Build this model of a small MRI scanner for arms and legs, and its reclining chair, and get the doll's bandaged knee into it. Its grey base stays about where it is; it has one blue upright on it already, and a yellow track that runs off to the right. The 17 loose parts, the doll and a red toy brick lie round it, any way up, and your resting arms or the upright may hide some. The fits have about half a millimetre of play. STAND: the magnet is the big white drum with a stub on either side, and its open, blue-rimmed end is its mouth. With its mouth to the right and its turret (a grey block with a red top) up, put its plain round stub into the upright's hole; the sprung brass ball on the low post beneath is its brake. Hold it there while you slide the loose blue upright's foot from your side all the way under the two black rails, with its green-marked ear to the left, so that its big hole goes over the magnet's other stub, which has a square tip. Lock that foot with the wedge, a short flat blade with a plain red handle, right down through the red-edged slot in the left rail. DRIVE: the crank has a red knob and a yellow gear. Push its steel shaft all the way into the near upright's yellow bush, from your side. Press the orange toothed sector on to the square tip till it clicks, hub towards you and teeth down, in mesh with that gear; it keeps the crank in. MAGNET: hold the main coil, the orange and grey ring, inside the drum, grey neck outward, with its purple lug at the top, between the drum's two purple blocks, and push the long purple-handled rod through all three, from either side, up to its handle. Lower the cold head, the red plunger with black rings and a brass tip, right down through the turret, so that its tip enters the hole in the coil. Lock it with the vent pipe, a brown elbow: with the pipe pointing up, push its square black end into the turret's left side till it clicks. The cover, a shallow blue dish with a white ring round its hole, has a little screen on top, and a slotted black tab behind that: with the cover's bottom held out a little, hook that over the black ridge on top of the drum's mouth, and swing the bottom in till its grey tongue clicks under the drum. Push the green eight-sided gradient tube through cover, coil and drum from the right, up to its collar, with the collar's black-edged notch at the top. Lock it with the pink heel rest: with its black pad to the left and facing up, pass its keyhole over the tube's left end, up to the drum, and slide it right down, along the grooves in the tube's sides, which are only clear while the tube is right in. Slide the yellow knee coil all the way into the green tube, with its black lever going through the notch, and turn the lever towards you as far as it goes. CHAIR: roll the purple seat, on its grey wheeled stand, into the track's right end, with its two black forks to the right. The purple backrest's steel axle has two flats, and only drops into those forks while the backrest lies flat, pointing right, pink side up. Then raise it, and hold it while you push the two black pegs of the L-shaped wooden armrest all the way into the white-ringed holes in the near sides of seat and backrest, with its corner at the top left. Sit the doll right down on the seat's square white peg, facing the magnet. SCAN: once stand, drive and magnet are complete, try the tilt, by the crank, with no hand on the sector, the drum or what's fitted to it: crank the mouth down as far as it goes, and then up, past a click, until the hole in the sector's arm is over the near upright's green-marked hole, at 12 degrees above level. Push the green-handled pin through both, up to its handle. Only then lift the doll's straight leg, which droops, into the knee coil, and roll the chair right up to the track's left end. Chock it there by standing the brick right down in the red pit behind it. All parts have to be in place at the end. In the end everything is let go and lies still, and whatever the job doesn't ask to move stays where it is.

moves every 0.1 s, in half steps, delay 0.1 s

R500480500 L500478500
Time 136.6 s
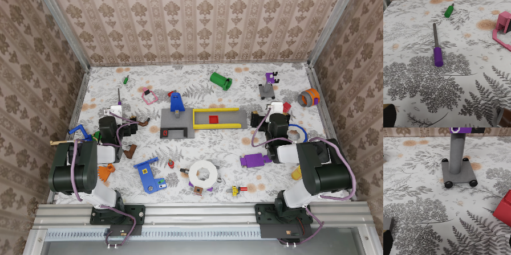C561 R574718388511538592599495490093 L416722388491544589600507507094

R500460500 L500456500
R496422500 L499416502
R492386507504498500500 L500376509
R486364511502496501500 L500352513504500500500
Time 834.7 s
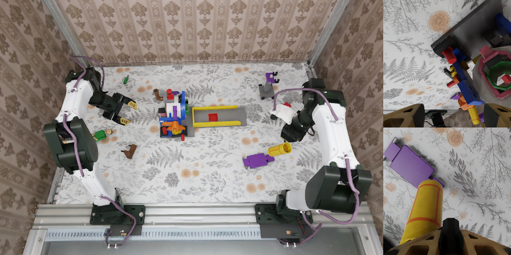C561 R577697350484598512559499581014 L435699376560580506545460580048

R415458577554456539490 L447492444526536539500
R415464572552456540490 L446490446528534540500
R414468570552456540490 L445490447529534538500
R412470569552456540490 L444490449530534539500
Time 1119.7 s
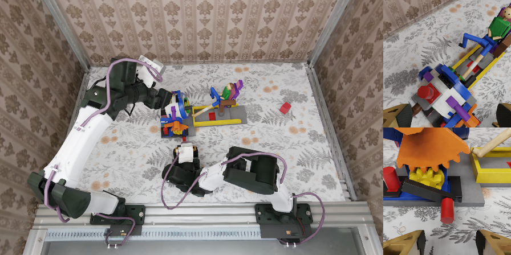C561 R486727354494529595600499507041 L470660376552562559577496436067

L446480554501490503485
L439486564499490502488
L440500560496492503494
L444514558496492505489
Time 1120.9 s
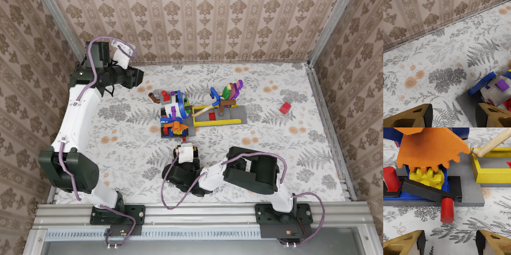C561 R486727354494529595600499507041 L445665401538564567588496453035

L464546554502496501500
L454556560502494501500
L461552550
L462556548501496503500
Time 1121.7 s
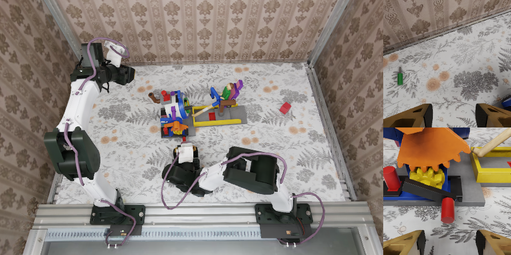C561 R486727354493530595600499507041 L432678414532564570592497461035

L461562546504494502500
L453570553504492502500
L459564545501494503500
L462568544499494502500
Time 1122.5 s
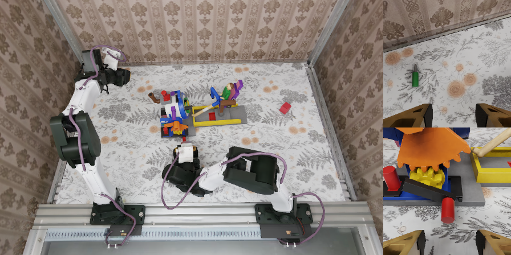C561 R486727354493530595600499507041 L421695426527564572594497467035

L460576538501492503500
L455584543501492503500
L462572533500492504500
L462574533500492504500
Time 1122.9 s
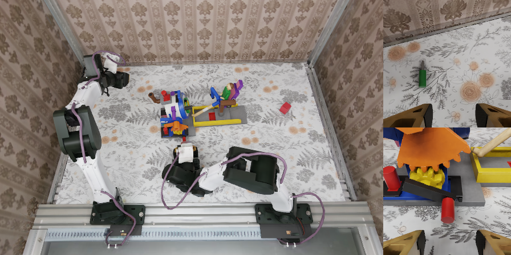C561 R486727354493530595600499507041 L417705431525564572595497470035

L462568533502492505500
L460574534500492504500
L459572529498492504500
L467548522500492504500
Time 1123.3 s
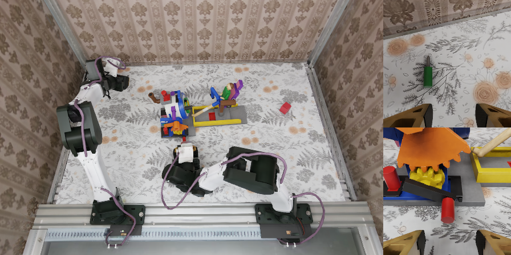C561 R486727354493530595600499507041 L414715434524565572596496472035

L471530524505494504500
L475522526506494505500
L473528525505494504500
L473534520500494504500
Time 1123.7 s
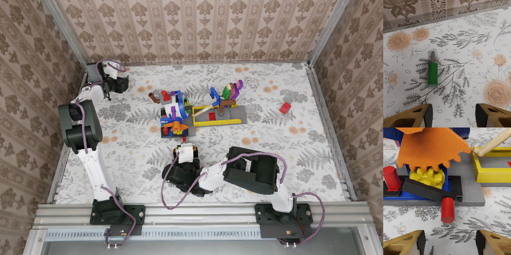C561 R486727354493530595600499507041 L412719436523565573596496473035

L473532520500492504500
L474524521502494505500
L474520523505494504500
L472520522505494504500
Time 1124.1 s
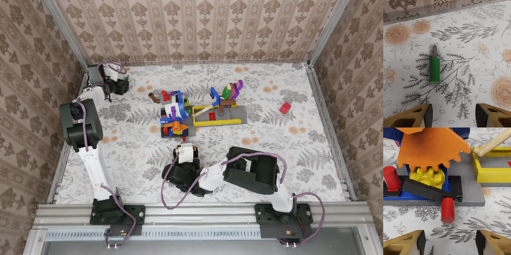C561 R486727354493530595600499507041 L411723437523565572596496473035

L473518520503494504500
L476514517502494505500
L480508515502494505500
L482508514502494505500
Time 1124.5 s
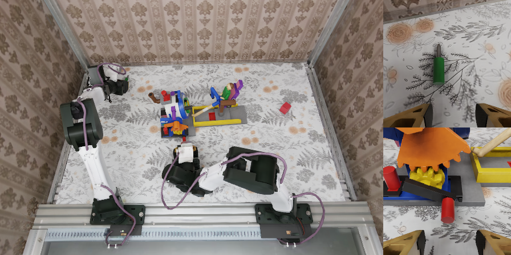C561 R486727354493530595600499507041 L410725438522565573597496474035

L482508514503494504500
L482508514503496504500
L486508511
L488506507
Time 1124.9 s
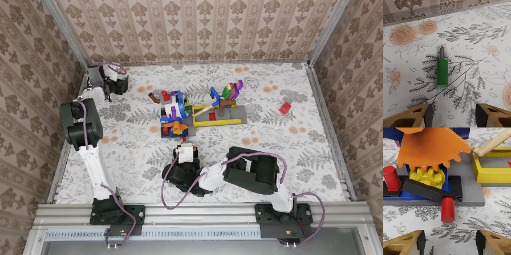C561 R486727354493530595600499507041 L409725439521565574597498475035

L492502503
L496498503
hold
hold
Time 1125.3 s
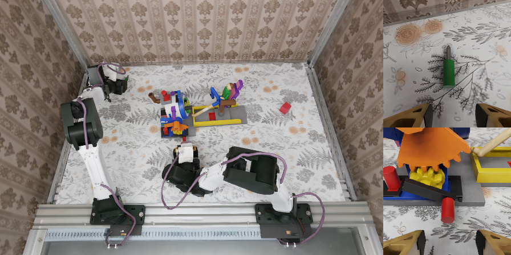C561 R486727354493530595600499507041 L408725440519565574597498476035

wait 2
L506512512
L510524525
L513534533
L518536533
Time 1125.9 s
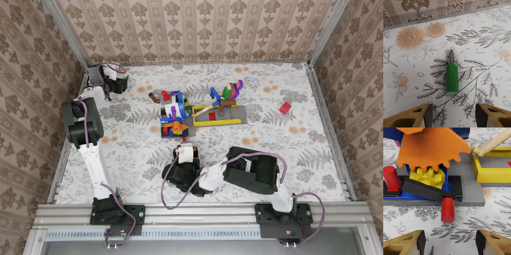C561 R486727354493530595600499507041 L407727442519564574597499476035

L515524520
L517514519
L523510517
L525510518
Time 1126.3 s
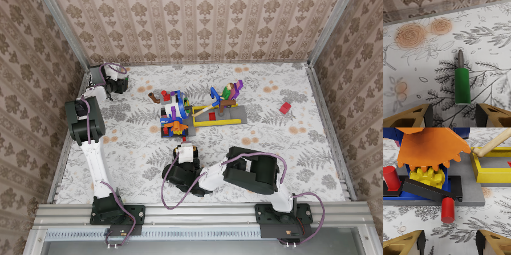C561 R486727354493530595600499507041 L406731446518564574597499477035

L526516515
L527518513
L525518512
L525518512
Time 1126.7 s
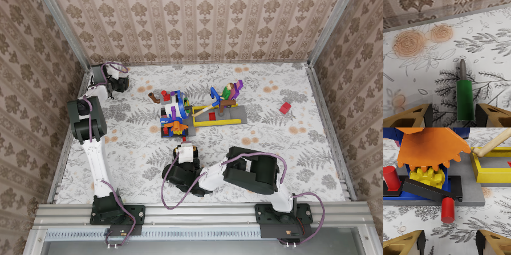C561 R486727354493530595600499507041 L407733449518564575597500477035

L525516508
L525512503
L523510498495502497500
L523508498
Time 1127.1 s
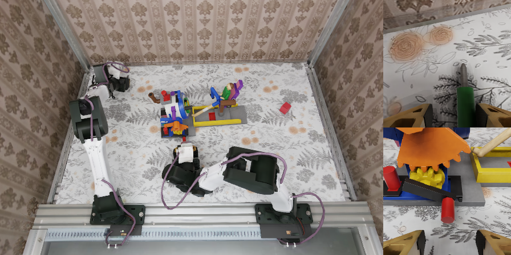C561 R486727354493530595600499507041 L407734451518563575597501477035

L521508497495500497500
L522512495495502497500
L520512494495502497500
L514512493495500497500
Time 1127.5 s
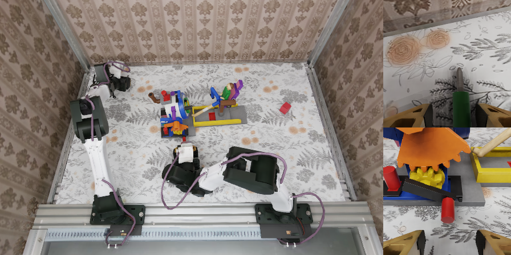C561 R486727354493530595600499507041 L409734451518563575597501476035

L505510494
L498508495
L497506496
L497504496
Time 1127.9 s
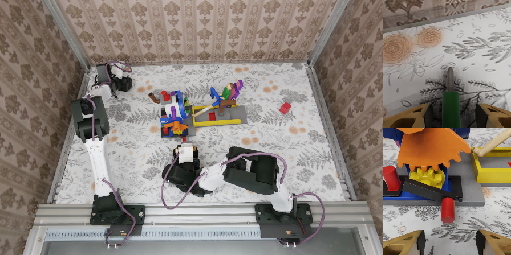C561 R486727354493530595600499507041 L410735451519564574597499476035

hold
hold
hold
L498500499500500500465
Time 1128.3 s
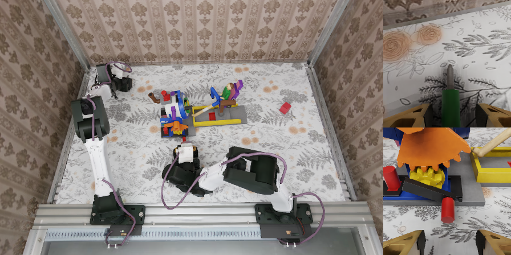C561 R486727354493530595600499507041 L410735450519565574597499476035

L498500499500500500465
L498500499500500500487
L498500499500500500488
L498500499500500500488
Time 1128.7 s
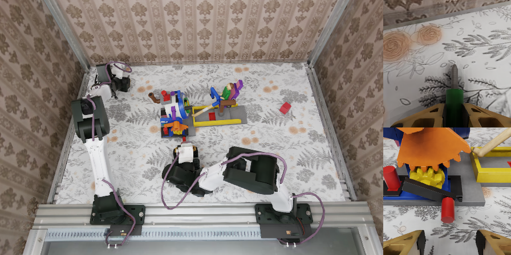C561 R486727354493530595600499507041 L410735450519565574597499476013

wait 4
R503472504499498502500 L501474498
R504444506497496501500 L501446498
R505400509496490503500 L517414492499500497490
R502354510496484509500 L532382489
R505328513496482514500 L548346483502498496490
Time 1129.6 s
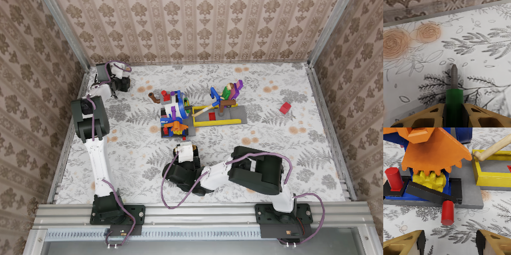C561 R486722353491532594599497511041 L410735449519567572597497477013

R507376512497486507500 L545350495507498499490
R506388512494482504500 L550328497512498499490
R498428508494486499500 L530360501512496499490
R497390512493480506500 L535358488508494497490
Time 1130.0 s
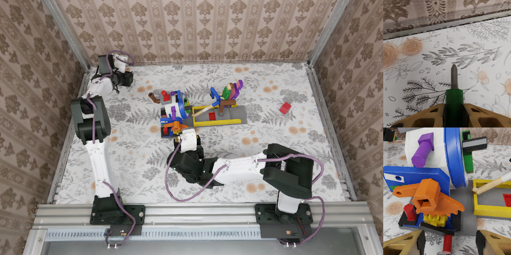C561 R488704355483535592598499519041 L418721448520569570597495477013

R496350514494476513500 L545346479508494497490
R495364511495480515500 L539360483510494498490
R498350513494474517500 L551338480512496499490
R497402505495478511500 L534364485512496499490
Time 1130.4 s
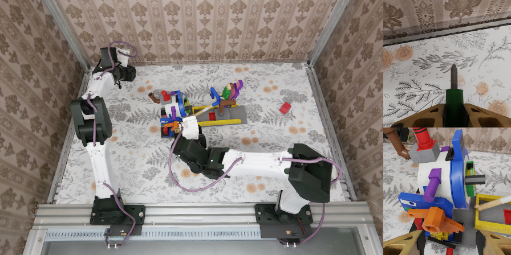C561 R488690357475537590596503526041 L424713445520570568597493479013

R503386508491470509500 L540354477510494498490
R504372511489462515500 L550346464509492495490
R501380507494468517500 L541364469510494498490
R505372504492462521500 L552348460511494496490
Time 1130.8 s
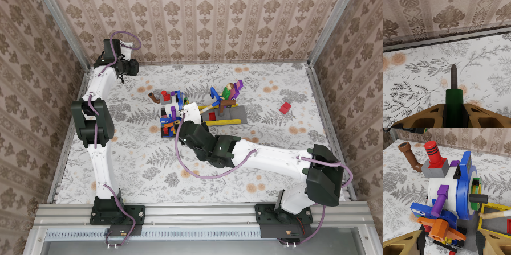C561 R489677361463542583592507538041 L432700443519571568598492481013

R499398497492458516500 L547352456511492496490
R498406499490454517500 L548356450509492495490
R503408499492456521500 L547360447509492495490
R499412493494454522500 L549364444509492495490
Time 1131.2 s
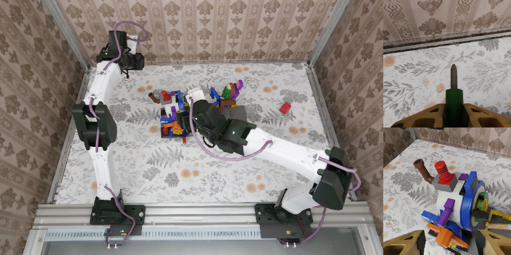C561 R489671363451547573586512550041 L439690439519571567598491482013

R498414490496454522500 L547370438509490495490
R496414489495454524500 L544376435509490495490
R496428489497454525500 L544378430510490494490
R496444489497454525500 L543378428511488492490
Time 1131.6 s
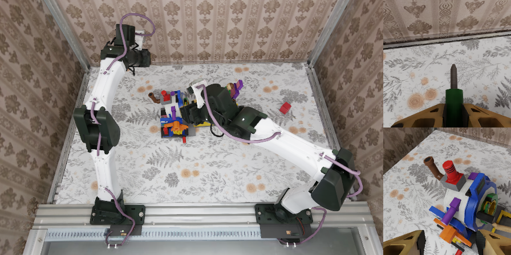C561 R491669365438551560576520562041 L448680432519572566598489485013

R494460490498454523500 L540382424511488492490
R494490490498454523500 L540388420512488493490
R491520491497454521500 L538394416512488493490
R487546494497454521500 L535404413512486493490
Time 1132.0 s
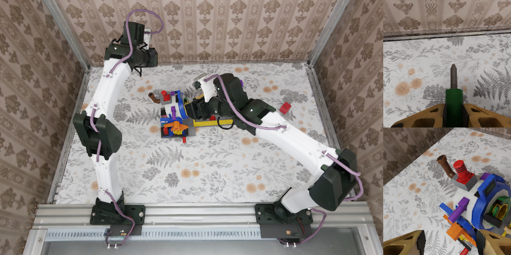C561 R493670366426550545564529572041 L457671423518572567598486488013

R483550499500458520500 L530424408508486493490
R482542500505462522500 L527442406506486492490
R484532501509466524500 L524450407506486492490
R485520504510470525500 L519454405506484492490
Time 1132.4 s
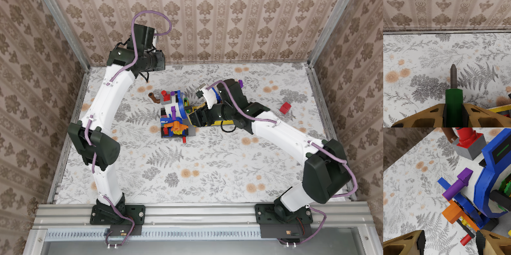C561 R494689366419552527550538578041 L466664409518571568598483491013

R486514507513474524500 L517450404509484491490
R486508507514478522500 L512452404511484490490
R488488503515482520500 L505464405512484488490
R488470503516486518500 L499472409512484488490
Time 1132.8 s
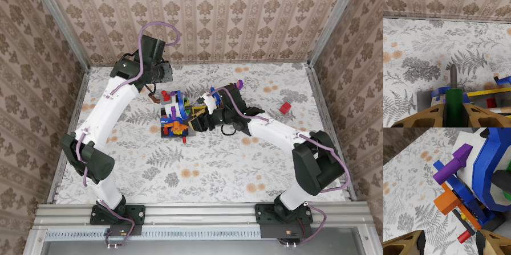C561 R493697366416550520544541580041 L471664397517572568598482495013

R489456504516490517500 L500474420515484487490
R491458505513492515500 L498466448518486486490
R494462504511494514500 L497468461519486487490
R494464504511494514500 L492472470519486487490
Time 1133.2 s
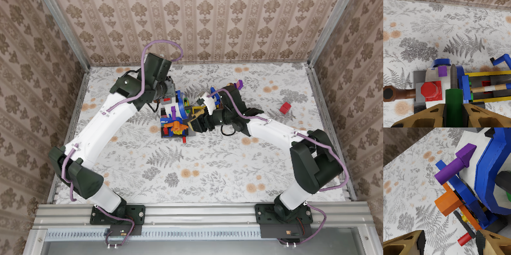C561 R493697366414548519541540582041 L473666384516572567598480499013

R494466504510494511500 L492476470519488489490
R496474503507496508500 L493472472519492489490
R498482499505498504500 L492468479519492489490
R500486500 L492466480519492489490
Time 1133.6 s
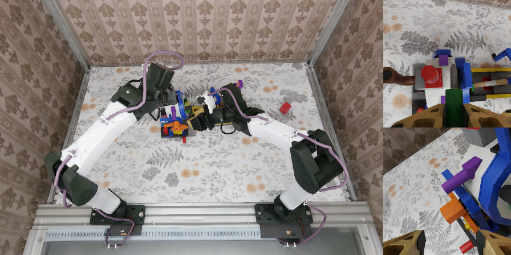C561 R492695367412543518537539584041 L473669379514571569598479501013

R502488501 L492466483517492488490
R502490501 L492468483517494488490
R502492501 L492468483516494490490
R500492500 L492468483516494490490
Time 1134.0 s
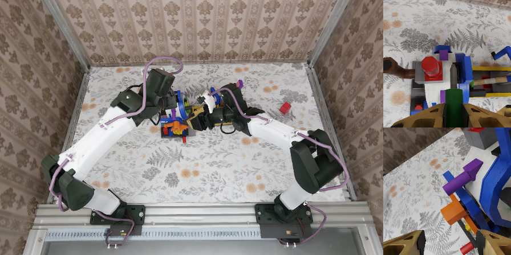C561 R492694367411543518536539584041 L473671377515570570597477503013

R500492500 L494464488516496490490
R500494500 L493462492515496492490
L491462496515496492490
L491462496515496492490
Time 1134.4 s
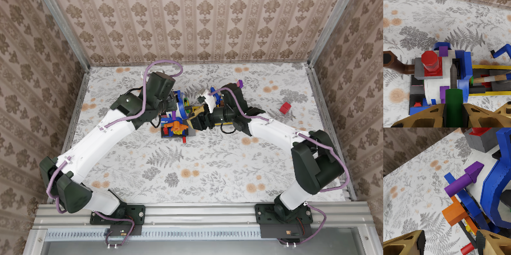C561 R492693367411542519536539585041 L473671375515570570597476503013

L493462497514496493490
L491462496514496493490
L493466497514498493490
L496478498509498495490
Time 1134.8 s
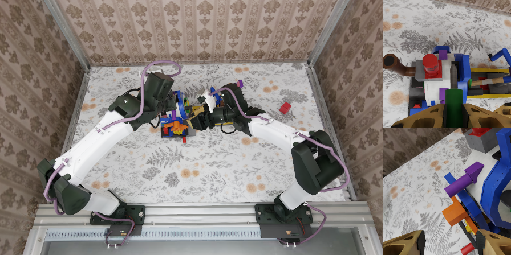C561 R492693367411542519536539585041 L472668375515567573597474503013

L499492502
L503502504
L504506502
L504506502
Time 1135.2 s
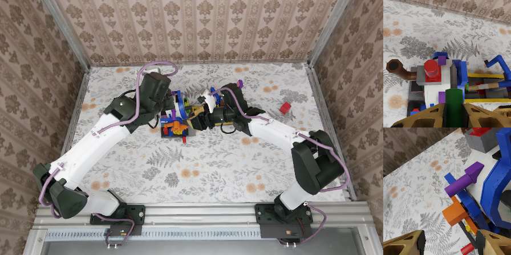C561 R492693367411542519536539585041 L472666375516564575596472503013

L504506502
L501506503
L501506503
L502504501
L502506501
L502504501
L502504501
L502504501
hold
L500522480501498498490
L499544460503496495490
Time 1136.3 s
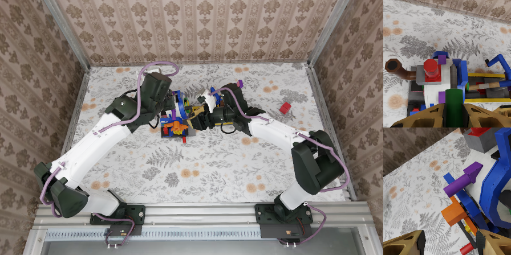C561 R492693367411542519537539585041 L472667375516564575596473503013

L496550452503496495490
L490538451507494490490
L487524458514490485490
L488514470513492486490
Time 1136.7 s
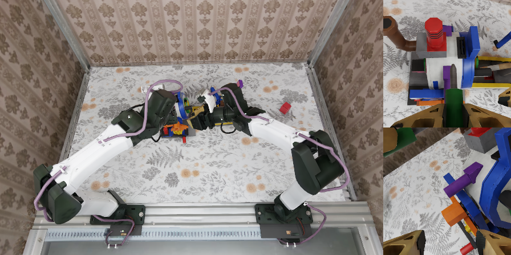C561 R492693367411542519537539585041 L473679367515567572596474504013

L488522474510492487490
L491526478513492486490
L490540471510492487490
L489538472510492487490
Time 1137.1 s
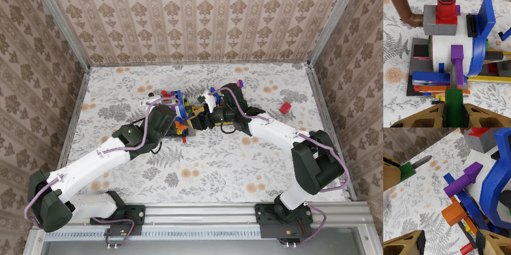C561 R492693367411542519537539585041 L472688362516566574596471505013

L490528480511492485490
L490524484512492488490
L491522487512494488490
L493520488510494489490
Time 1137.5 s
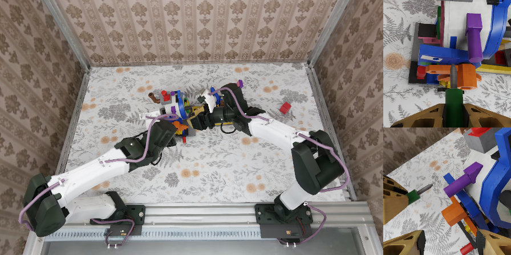C561 R492693367411542519537539585041 L470697357516564575595469507013

L492518489510494489490
L494514490510494489490
L493514492509496491490
L493512492509496491490
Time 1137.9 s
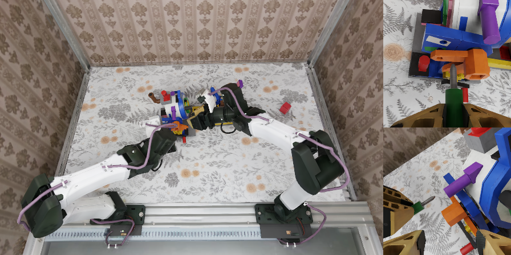C561 R492693367411542519537539585041 L470703355517563576594466507013

L492510494509496491490
L492508494508496493490
L492506494508496493490
L494506495508496493490
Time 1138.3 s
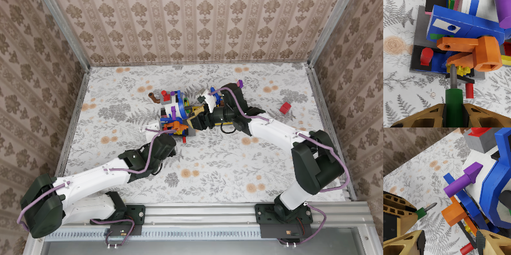C561 R492693367411542519537539585041 L469708353517562577593465508013

L494506495507496494490
L492504498507496494490
L492498507507496494490
L490496515506496496490
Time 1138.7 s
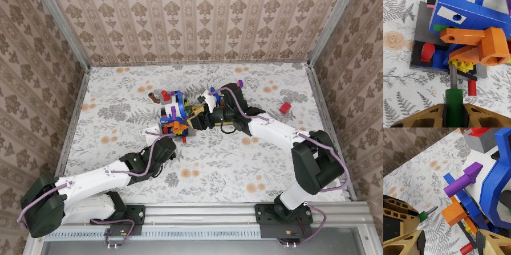C561 R492693367411542519537539585041 L469710353518561577593463508013

L489492519506496496490
L489496519
L489500519
L491504518
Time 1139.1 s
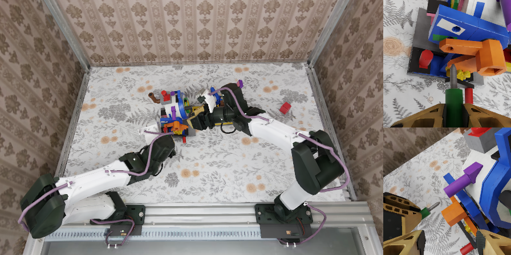C561 R492693367411542519537539585041 L469708355517558580591460509013

L495506515
L498504510
L500502504
hold
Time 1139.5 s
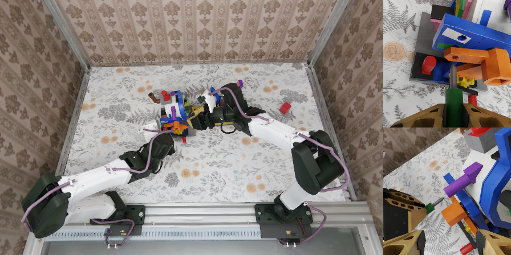C561 R492693367411542519537539585041 L468709357516558580591461510013

hold
hold
hold
hold
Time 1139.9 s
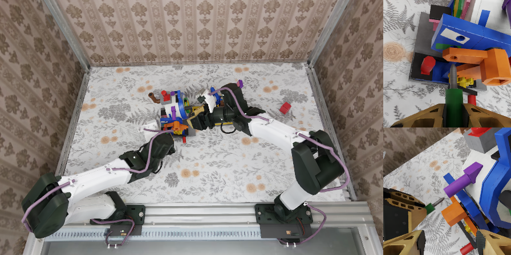C561 R492693367411542519537539585041 L468709357517558580592461509013

hold
hold
hold
hold
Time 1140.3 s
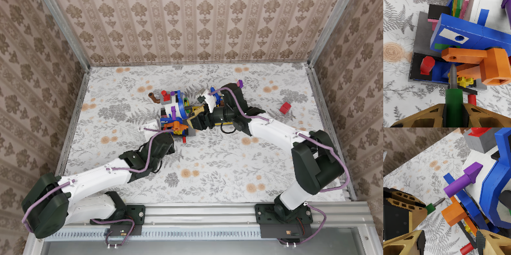C561 R492693367411542519537539585041 L468709357518558579592461508014

hold
L499500502
L498500504499502502490
L497500505
L498500508
L501498507
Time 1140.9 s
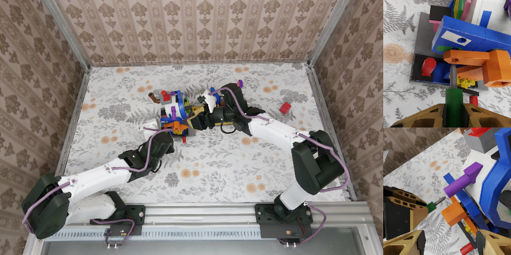C561 R492693367411542519537539585041 L468709358518559579592462508014

L503498508
L506498507
L506498505
L505498503
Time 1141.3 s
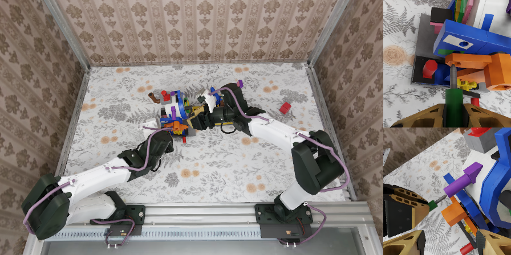C561 R492693367411542519537539585041 L467709359518559579592462507014

L505498503
L505498503
L505498503
L505496503
L505494503
